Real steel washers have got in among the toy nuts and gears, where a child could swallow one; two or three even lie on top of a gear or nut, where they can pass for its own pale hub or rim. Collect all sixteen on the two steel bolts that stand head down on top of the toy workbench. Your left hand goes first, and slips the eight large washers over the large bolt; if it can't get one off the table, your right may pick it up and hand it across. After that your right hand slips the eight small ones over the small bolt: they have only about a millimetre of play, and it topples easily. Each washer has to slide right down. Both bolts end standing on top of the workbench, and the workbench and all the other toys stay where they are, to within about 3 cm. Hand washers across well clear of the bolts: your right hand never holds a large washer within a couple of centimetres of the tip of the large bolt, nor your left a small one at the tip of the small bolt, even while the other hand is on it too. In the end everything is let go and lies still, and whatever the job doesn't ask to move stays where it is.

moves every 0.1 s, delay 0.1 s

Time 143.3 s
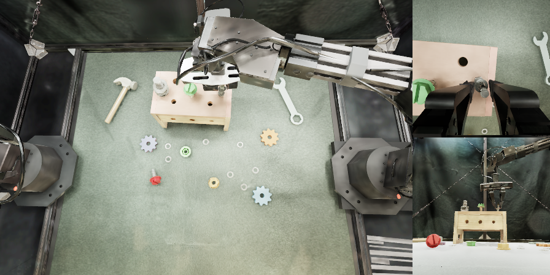C576 R500626312509597521400509499018 L404603265517598499502501600049

hold
R500499500500500500504
hold
R500499501500500500490
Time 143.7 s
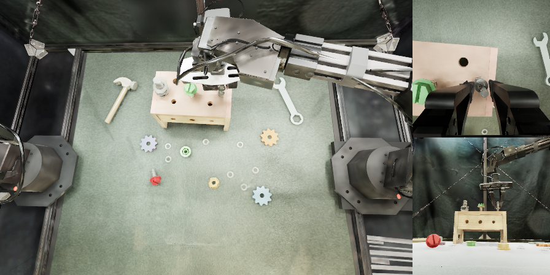C576 R500625312508597521400509499018 L404603265517598499502501600049

hold
R500499501500500501504
R500499500500500500514
R500500501500500500514
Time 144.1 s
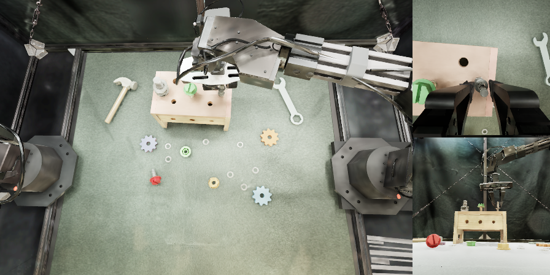C576 R500625312508597521400509499020 L404603265517598499502501600049

R500500501500500500510
hold
hold
hold
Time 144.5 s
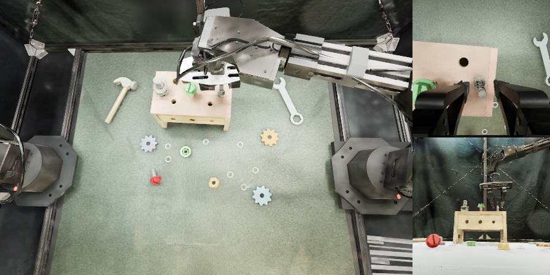C576 R500625312508597521400509499031 L404603265517598499502501600049

hold
R500492498
R500483496
R505473480500499500500
R508465464500496501500
R515479449501479504500
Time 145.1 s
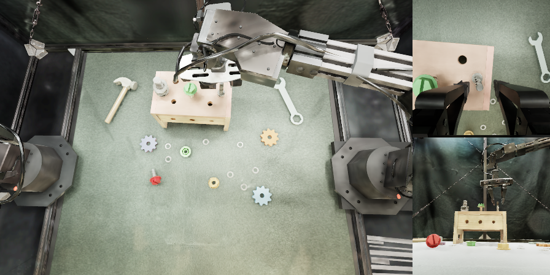C576 R501618308508597521400509498031 L404603265517598499502501600049

R522501443501464505500
R523519450500455506500
R523528458500453506500
R523534468500453506500
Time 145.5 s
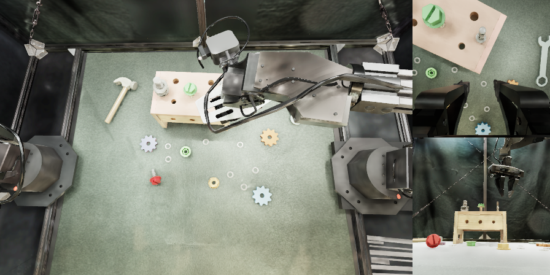C576 R507619291493597522410504457031 L404603265517598499502501600049

R522536473500454507500
R522541477500454506500
R522545479500454506500
R523549481499458505500
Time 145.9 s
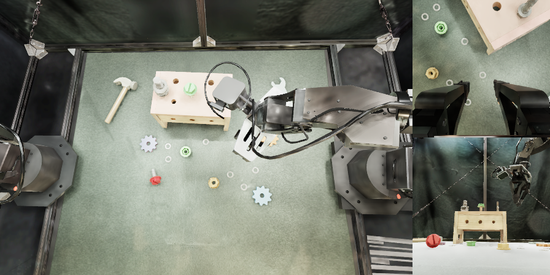C576 R515631281475596513452499412031 L404603265517598499502501600049

R525551483499463505500
R522544485498478503500
R518536488498491501500
R514526491498498500500
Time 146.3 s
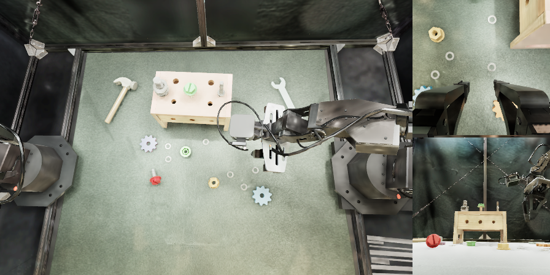C576 R522645276466594501493498400031 L404603265517598499502501600049

R512521493
R509515495
R507511497498501498500
R506509497498500497500
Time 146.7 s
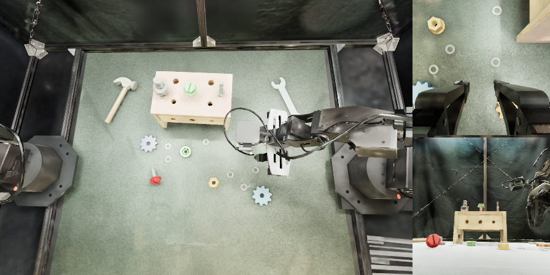C576 R524650274465594500494498400031 L404603265517598499502501600049

R506509497498500497500
R505509498499501497500
R505508498
R505506498
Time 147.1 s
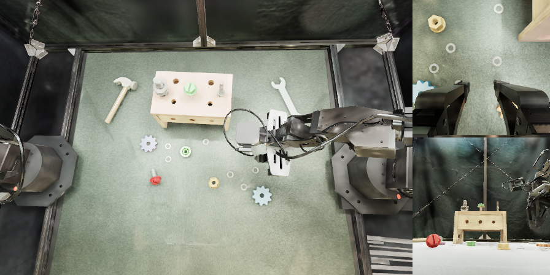C576 R525651274466594499494497400031 L404603265517598499502501600049

R503504498
R501503499
R501502499
hold
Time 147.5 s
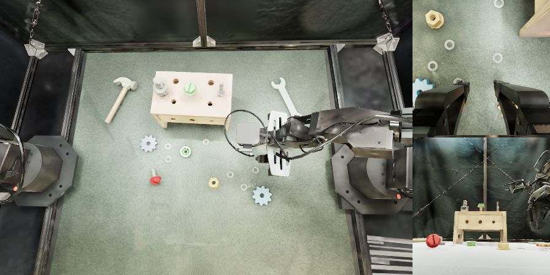C576 R526652274467594499493497400031 L404603265517598499502501600049

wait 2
R500502493
R500505486
R501511477
R500515472
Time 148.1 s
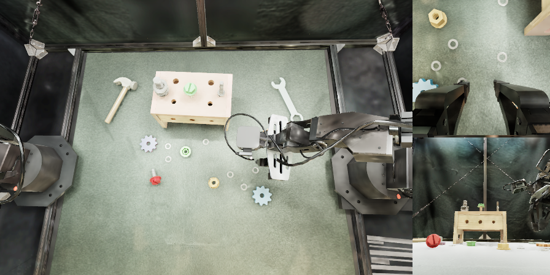C576 R526654270467594499492496400031 L404603265517598499502501600049

R501518476
R502519482
R501516492
R501513497
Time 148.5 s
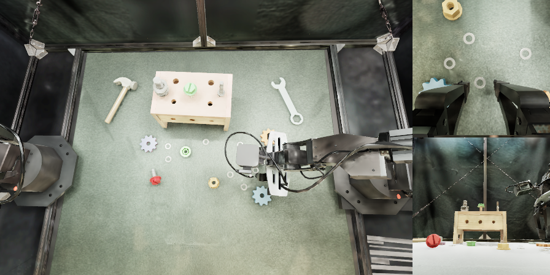C576 R526660263467594499493497400031 L404603265517598499502501600049

R501511500
R500510500
R500508500
R500507500
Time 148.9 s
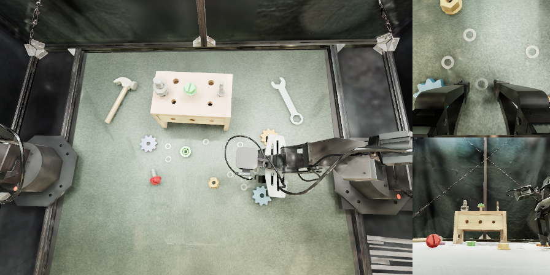C576 R526663262467594499493497400031 L404603265517598499502501600049

R501505500
R501504500
R501502500
R502502500
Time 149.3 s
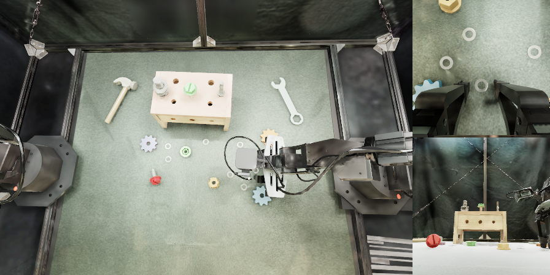C576 R526664262467594499493497400031 L404603265517598499502501600049

R502502500
R502502500
R502502500
R502502500
R502502500
R502502500
R502502500500499500479
R502502500499500500479
R502502501500500500488
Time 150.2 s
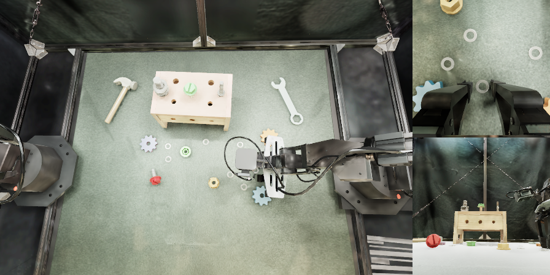C576 R525664262466594499494496400018 L404603265517598499502501600049

R503502502500500499493
R503502502500500499493
R503502502500500499493
R503502502
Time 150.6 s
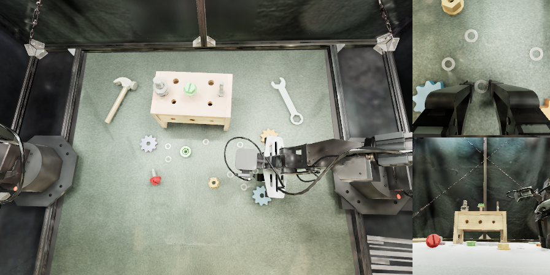C576 R525664262465594499494496400018 L404603265517598499502501600049

R503502502
R502501501
R502501501
R502502501
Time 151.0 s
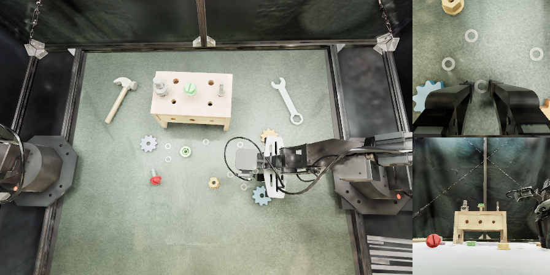C576 R525664262465594498494496400018 L404603265517598499502501600049

R502501501
R502501501
hold
R502501501
R502501501
R502496501
R502490501
R500476505499503499490
R496464508499505500490
R486447521495520501504
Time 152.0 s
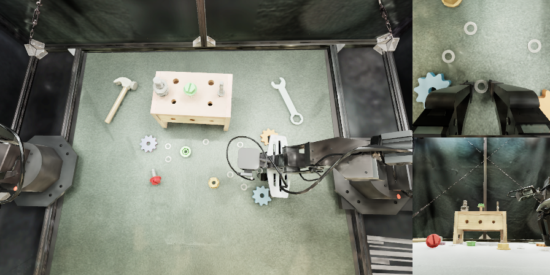C576 R528661262470595498493496400018 L404603265517598499502501600049

R481437530491534500500
R480437536489543499490
R481441537488545498490
R481446535488545498504
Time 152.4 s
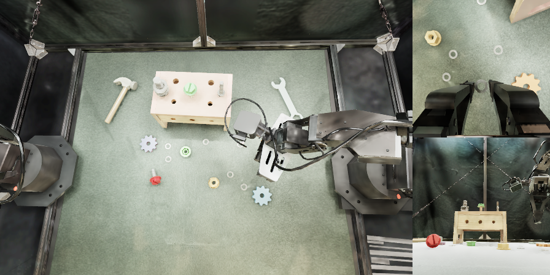C576 R524644272474597500453487413018 L404603265517598499502501600049

R482447534488545498500
R482449533488545497490
R483450534488545497490
R482447536488545497504
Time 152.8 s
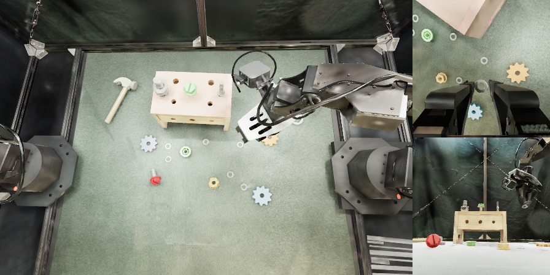C576 R519629284480598499412482456018 L404603265517598499502501600049

R482445538488545497500
R476447546489541498490
R472449553491536499490
R470470551495522500504
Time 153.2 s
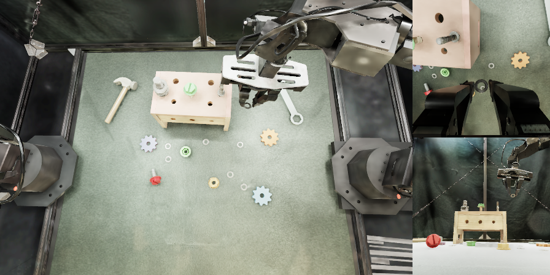C576 R511612301485599493402487516018 L404603265517598499502501600049

R469489545499509502500
R477502528501502503490
R484505516502500503490
R491502508502500503504
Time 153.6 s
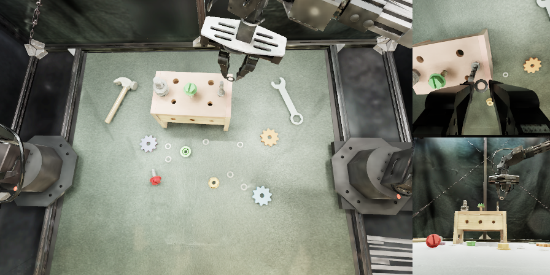C576 R504614311486599491404489525018 L404603265517598499502501600049

R493499505502500503500
R496494503502500503490
R497493502502500503490
R498492501502499503504
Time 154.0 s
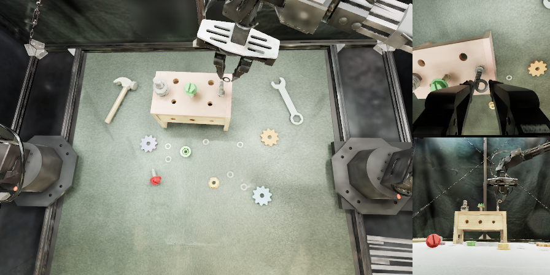C576 R503616313486599491404488525018 L404603265517598499502501600049

R498492501502499502500
R498490501502500502490
R499490502
R499490502502500502504
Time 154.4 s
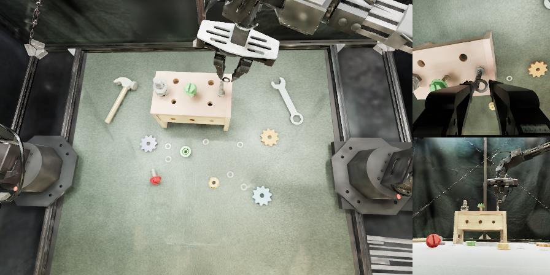C576 R503617313486599492404488525018 L404603265517598499502501600049

R499491502
R498492501501500502490
R500493501
R500496500500500501504
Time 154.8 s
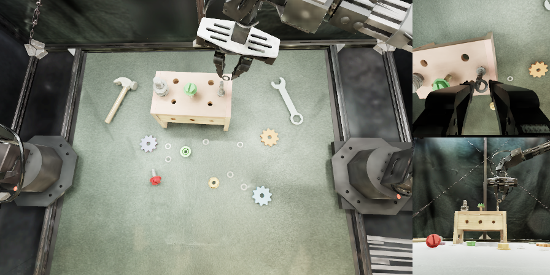C576 R502615313485599493404487524018 L404603265517598499502501600049

hold
R499500499500500501490
hold
R500500500500500500504
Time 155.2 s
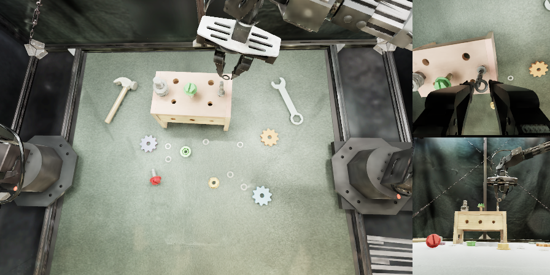C576 R502614313484598493404486524018 L404603265517598499502501600049

hold
R501502500500500499490
R498502500
R497504499500499500504
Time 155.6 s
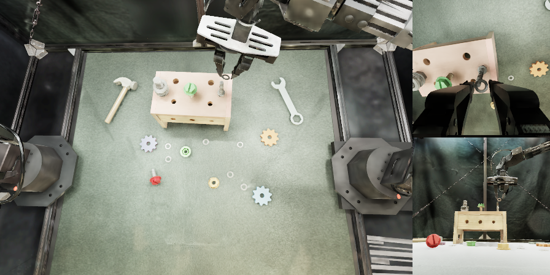C576 R502614313484598493404486524018 L404603265517598499502501600049

R496506499
R496506500500499500490
R497506499
R498506498499500499504
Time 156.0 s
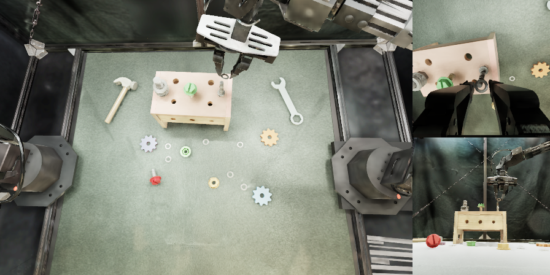C576 R502614313482598494404484524018 L404603265517598499502501600049

R498506498
R498506498499499499490
R498505499
R499502499500500500504
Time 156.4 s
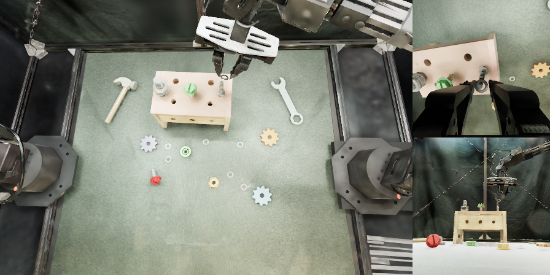C576 R502615313483598493404485524018 L404603265517598499502501600049

R499502498
R499500498500500500490
hold
R501501499500500499504
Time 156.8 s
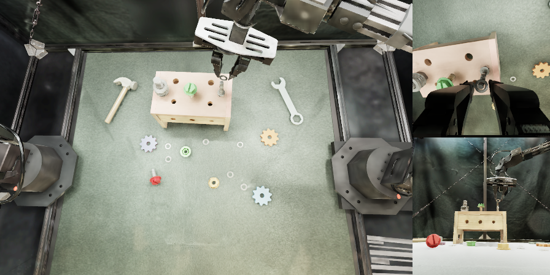C576 R501615313483598493404485524018 L404603265517598499502501600049

hold
R501501500500500500490
hold
R500501500500500500504
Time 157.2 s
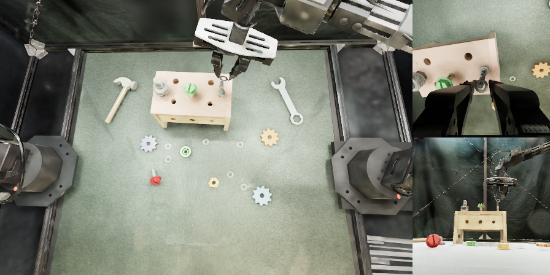C576 R501616313483598493404485524018 L404603265517598499502501600049

R500500500
R500500500500500500490
R499502500
R498503499500499500504
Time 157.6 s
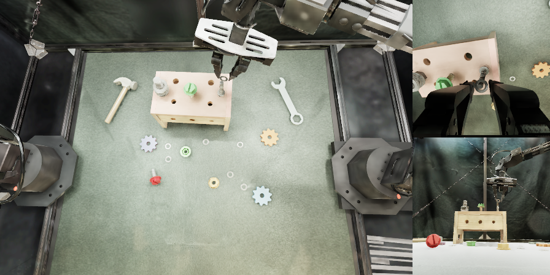C576 R501616313483598493404485524018 L404603265517598499502501600049

R497503498
R497503497500499500490
R498502497
R498502498500499499504
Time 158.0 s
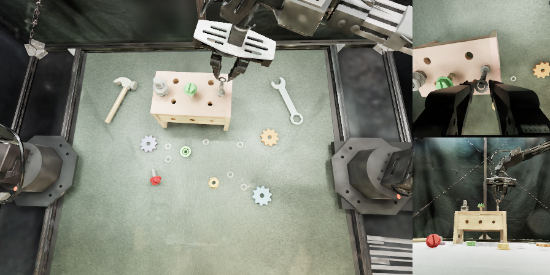C576 R500616312483598493404485523018 L404603265517598499502501600049

R498502498
R498502498500499499490
R498501498
R498500499501499500504
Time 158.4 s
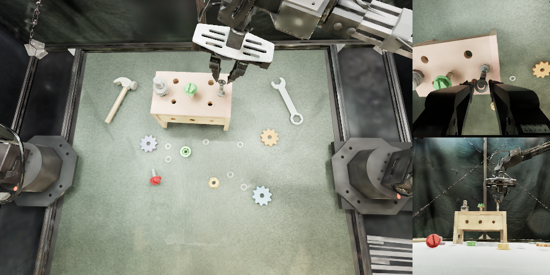C576 R500617311484598493403486522018 L404603265517598499502501600049

R499500499503497499500
R499500499505496498490
R499500499508495497490
R499500499509495496504
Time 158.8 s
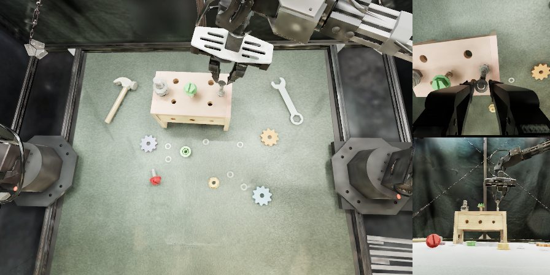C576 R500618311486599496403487519018 L404603265517598499502501600049

R499500500510494496500
R499500500511493495490
R499500500511493495490
R499501501510494494504
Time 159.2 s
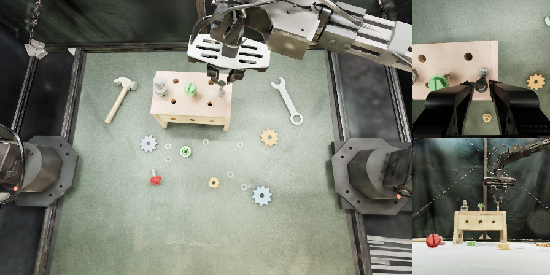C576 R500618311492599507401491511018 L404603265517598499502501600049

R500502502509495494500
R501503503508496495490
R500503504507496496490
R500505504506497495504
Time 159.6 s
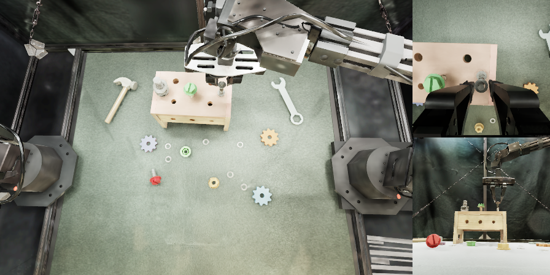C576 R500619311498599516400497504018 L404603265517598499502501600049

R500508503504498495500
R500508502502498496490
R499507502502499497490
R499504502502499498504
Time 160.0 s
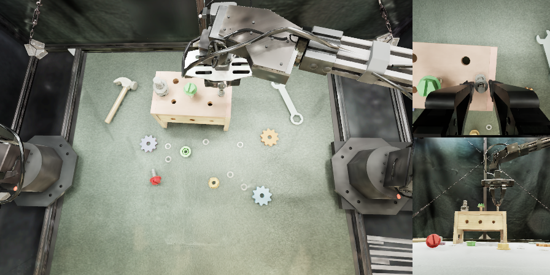C576 R500622311502598520400502501018 L404603265517598499502501600049

R499505501502499498500
R500506501501499497490
R500508501501499496490
R500505501501499497504
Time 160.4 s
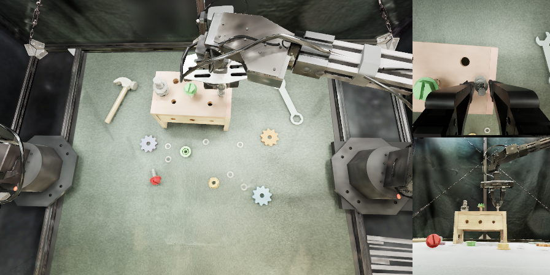C576 R500625311506598521400506500018 L404603265517598499502501600049

hold
R499498502501500500490
R499497502
R499497502501500501504
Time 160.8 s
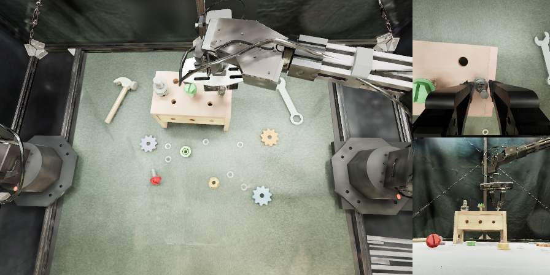C576 R501626311507597521400507500018 L404603265517598499502501600049

R499498502
R499498501501500500490
R499498500
R499498501500500501504
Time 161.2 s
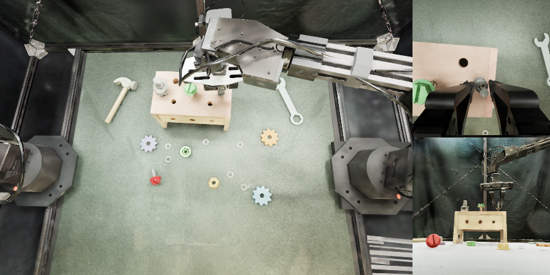C576 R500625312507597522400507499018 L404603265517598499502501600049

hold
R500500500500500500490
hold
R501500500500500500504
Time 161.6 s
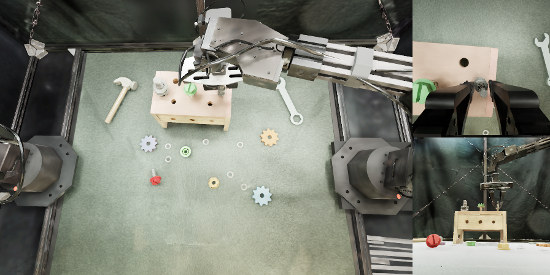C576 R500625312507597522400507499018 L404603265517598499502501600049

R500500500500500500515
R500500500500500500514
R500500500500500500509
hold
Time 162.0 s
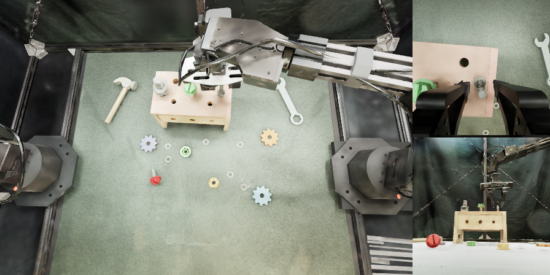C576 R500625312507597522400507499031 L404603265517598499502501600049

hold
hold
R500491498
R500483496
R501467487
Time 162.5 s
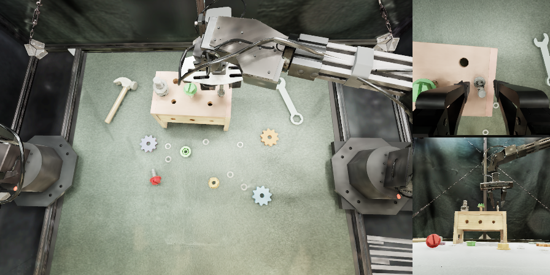C576 R500624312507597522400507500031 L404603265517598499502501600049

R503454477
R512464460500484503500
R520480447500470505500
R520507448500459506500
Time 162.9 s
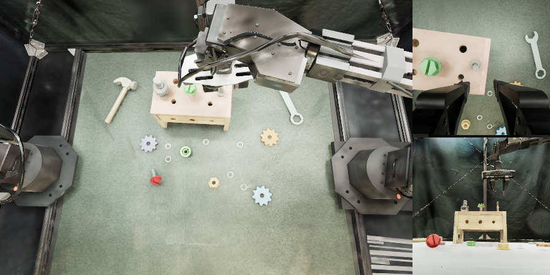C576 R503613303504597523401507490031 L404603265517598499502501600049

R517526455500455505500
R513536464500455505500
R511539468500455505500
R509539468500455506500
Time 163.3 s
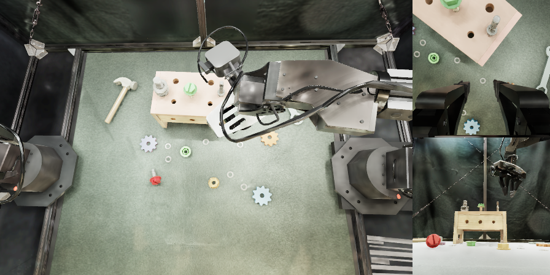C576 R509622286484597519426501433031 L404603265517598499502501600049

R509539468500454506500
R509541466499454505500
R510543465499455505500
R510545464499460504500
